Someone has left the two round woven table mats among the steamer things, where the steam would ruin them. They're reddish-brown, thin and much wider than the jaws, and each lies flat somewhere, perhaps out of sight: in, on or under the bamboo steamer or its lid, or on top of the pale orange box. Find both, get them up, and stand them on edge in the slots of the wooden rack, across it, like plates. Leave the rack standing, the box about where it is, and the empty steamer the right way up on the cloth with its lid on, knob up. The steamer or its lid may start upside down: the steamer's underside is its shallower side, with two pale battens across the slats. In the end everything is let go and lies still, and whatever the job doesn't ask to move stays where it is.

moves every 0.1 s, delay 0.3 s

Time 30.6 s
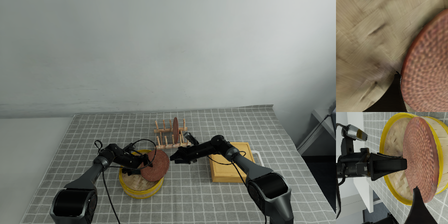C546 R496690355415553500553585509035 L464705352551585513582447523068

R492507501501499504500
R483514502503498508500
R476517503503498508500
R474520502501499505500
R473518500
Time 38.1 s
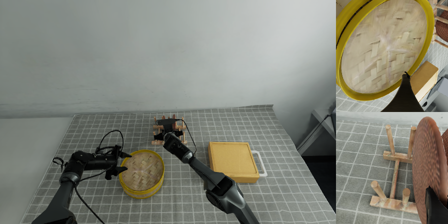C546 R490694401488562577599498517008 L447682349557572540533435569050

R505499501
R504501501
R504485494502501501500
R504468486504500501500
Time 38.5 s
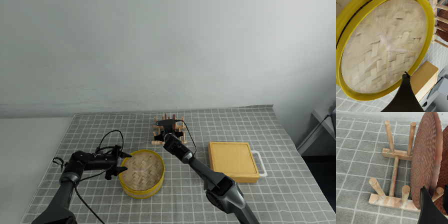C546 R490696401489563577599497517019 L447682349557572540533435569050

R502455478506500502500
R498445475508500503500
R491463466503500503507
R488485459496501502506
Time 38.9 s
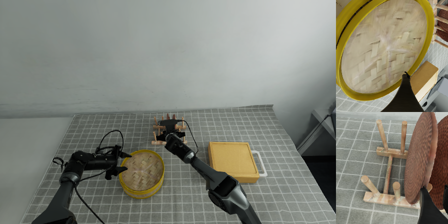C546 R493693399492564577599497514019 L447682349557572540533435569050

R489502458492502501500
R491511457489503500506
R491514456487504500506
R491514456487504500500
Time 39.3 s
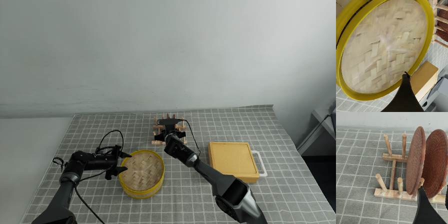C546 R492681389491562578599499512025 L447682349557572540533435569050

R491514454487504500506
R491514454487504499506
R491514457488503499500
R493509468491502499500
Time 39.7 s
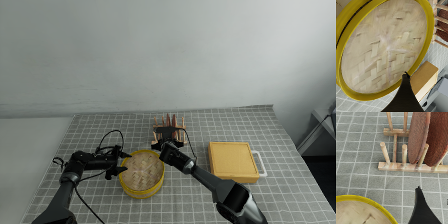C546 R489686376495571570600500508031 L447682349557572540533435569050

R495507473492502500506
R496506476493502499506
R496505477494501499500
R495505478494501499500
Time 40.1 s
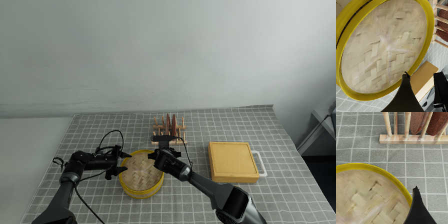C546 R487690364498579561600499504037 L447682349557572540533435569050

R495504481495501500500
R496503484496501500500
R496502486497500500500
R497502486497500500500
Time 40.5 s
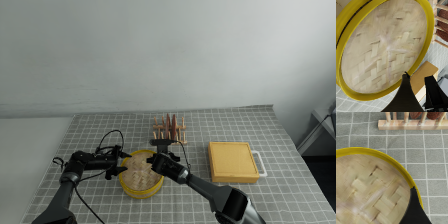C546 R486692358500583556600498502041 L447682349557572540533435569050

R497503486496500499500
R497502486496500499500
R498500489
R497499493
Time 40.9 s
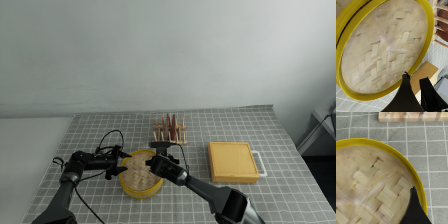C546 R486693355501584554600498501041 L447682349557572540533435569050

R497499495
R497498495
R496498495
R496498495
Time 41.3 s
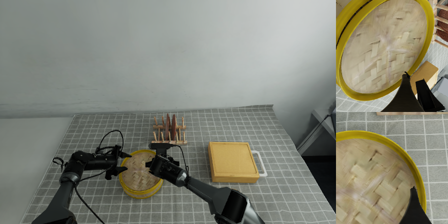C546 R486694353502586551600497500041 L447682349557572540533435569050

R497498496
R498499498
hold
hold
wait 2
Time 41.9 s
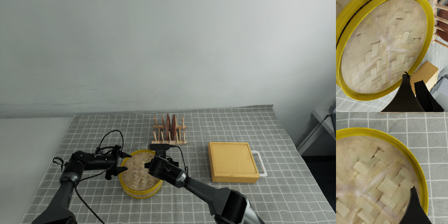C546 R485694352502586551600498501041 L447682349557572540533435569050

R500511500
R499522500
R499528500
R498527502
R498524503502500500495
R499522503502500500495
R499516503501499499495
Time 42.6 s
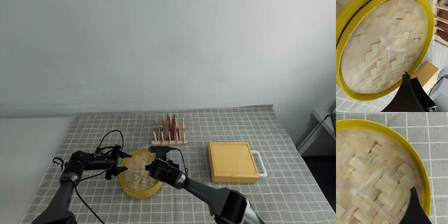C546 R485699351502587550600498500041 L447682349557572540533435569050

R499511503
R500508503
R500507503
R500507503
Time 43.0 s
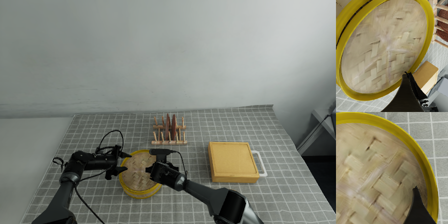C546 R485703352501586551600499499036 L447682349557572540533435569050

R500506502
R501504501501500499495
R501502501500500500495
hold
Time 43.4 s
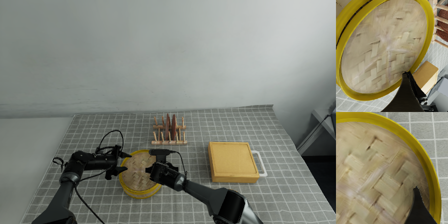C546 R485704352501586551600498500035 L447682349557572540533435569050

hold
hold
hold
R500500499500501500469
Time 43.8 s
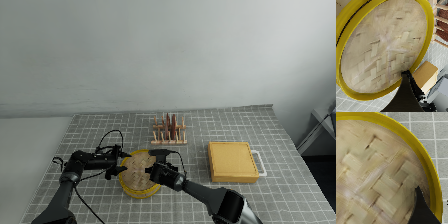C546 R485705352502586551600498501031 L447682349557572540533435569050

R500500499500500500469
R500500500500500500484
R501500500500500500494
R501500500500500500494
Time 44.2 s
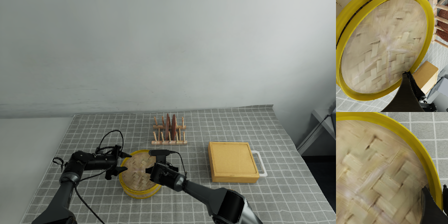C546 R485705352501586551600498501011 L447682349557572540533435569050

R500500500500500500494
L500491501501497497500
L500482502501493494500
L500475502501490491500
L501469502502489490500
